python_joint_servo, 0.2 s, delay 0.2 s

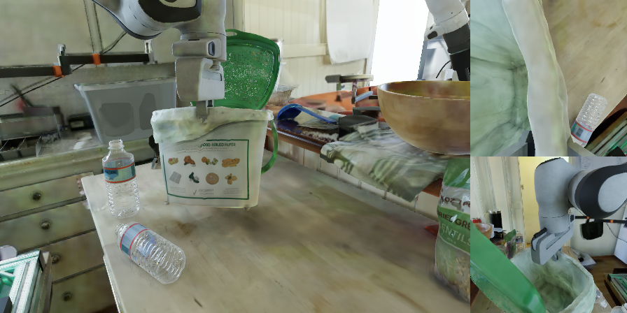R joints -15 -7 23 -127 -4 115 91, 482 58 250, -9 -11 -99, -58 -80 15, 6. Camera 295 -513 383, 37 86 -35, 91 -41 -4
arm.servo_j([-0.253, -0.119, 0.397, -2.219, -0.062, 2.003, 1.581])
arm.gripper.move(0.006)

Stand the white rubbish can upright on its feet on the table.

arm.servo_j([-0.246, -0.245, 0.399, -2.427, 0.143, 2.246, 1.891])
arm.gripper.move(0.000)
